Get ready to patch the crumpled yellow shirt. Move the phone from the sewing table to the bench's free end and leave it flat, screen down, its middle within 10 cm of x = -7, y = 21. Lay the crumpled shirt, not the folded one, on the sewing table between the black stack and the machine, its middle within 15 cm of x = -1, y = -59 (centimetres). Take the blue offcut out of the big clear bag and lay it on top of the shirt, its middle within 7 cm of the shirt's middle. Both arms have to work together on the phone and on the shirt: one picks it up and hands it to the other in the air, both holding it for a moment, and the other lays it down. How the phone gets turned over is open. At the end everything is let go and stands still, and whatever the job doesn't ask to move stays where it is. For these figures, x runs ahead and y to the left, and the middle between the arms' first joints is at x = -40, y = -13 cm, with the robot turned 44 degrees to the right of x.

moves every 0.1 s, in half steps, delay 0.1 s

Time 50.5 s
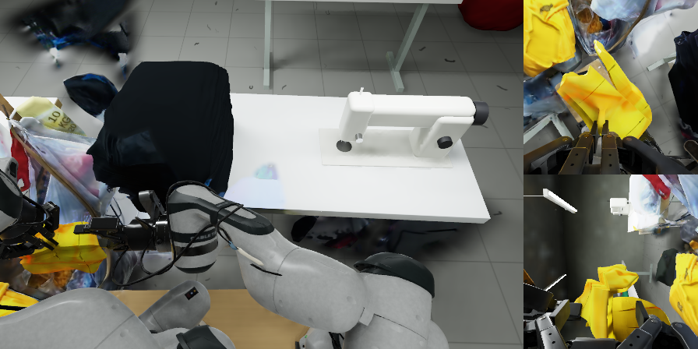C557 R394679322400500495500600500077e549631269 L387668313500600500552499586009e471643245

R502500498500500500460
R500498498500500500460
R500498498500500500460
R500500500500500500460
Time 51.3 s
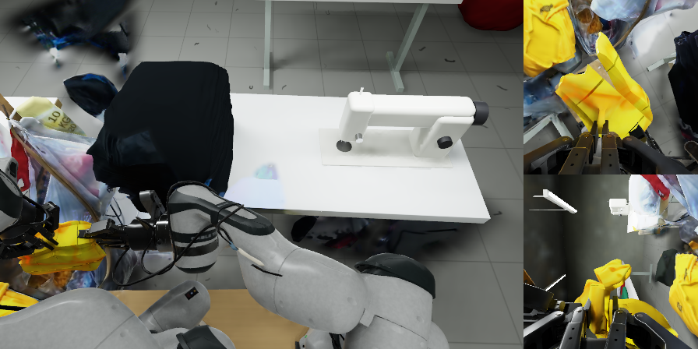C557 R394679322400500495500600500028e549631268 L387668314500600500552500586009e471643245

hold
hold
hold
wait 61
L502500500500500500531
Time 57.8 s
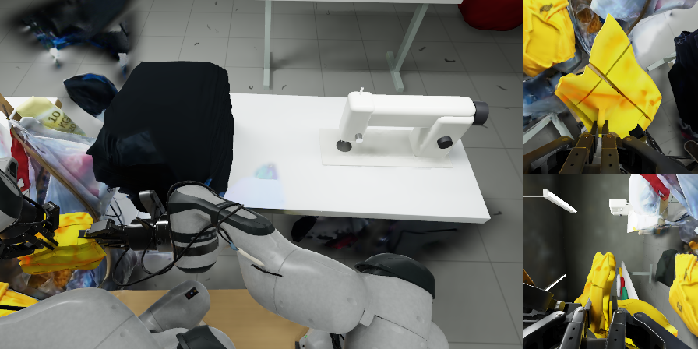C557 R394679322400500495500600500027e549631268 L387668314500600500552499586010e471643245

L502500500500500500531
L502500500500500500531
R500496502 L498502498500500500520
R500496502 L498502498500500500510
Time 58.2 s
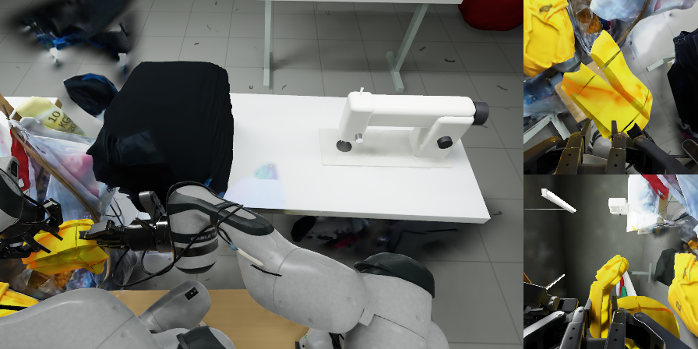C557 R394679322400501495501600500027e549631268 L388668314500600501552499586040e471643245

hold
hold
hold
hold
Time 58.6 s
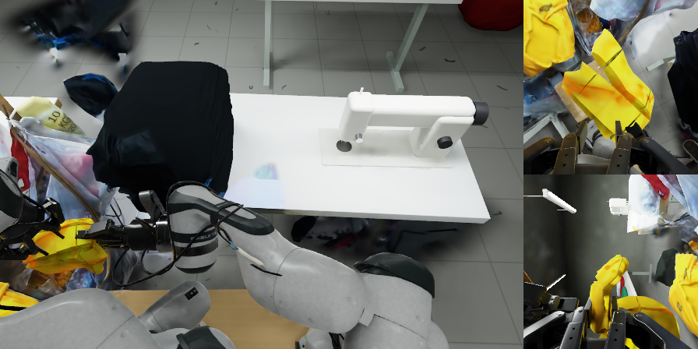C557 R394679322400500495500600500027e549631268 L388668314500600501552499586040e471643245

hold
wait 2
L486496500
L474490499
R525496497500500498490 L452482499
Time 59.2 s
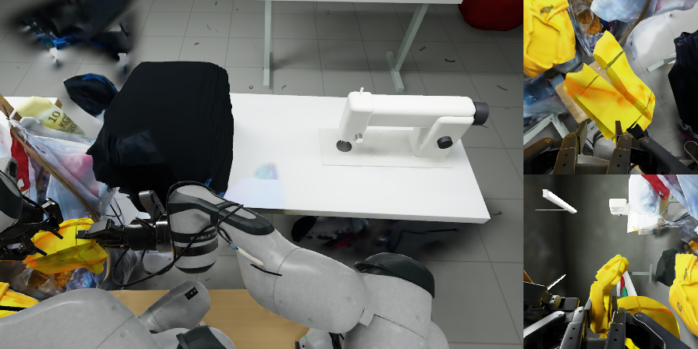C557 R395679322400500495500600500027e552631265 L384667313500600501552499586040e469641247

R549494491501500494490 L442478498
R584490483499500490490 L430484500
R601488477499502488490 L427494502
R613490482500502486490 L429516504502498498500
